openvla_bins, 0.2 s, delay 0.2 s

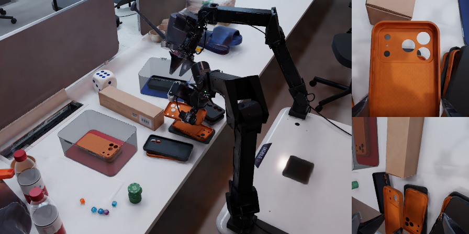R 5 -171 1256, -43 88 21, 38 -4 93, 88. L 45 -19 1200, -32 38 87, 41 -77 49, 74. Camera 853, 0 -77 -63

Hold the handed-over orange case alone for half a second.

129 131 120 121 129 129 131 120 121 123 150 138 120 178
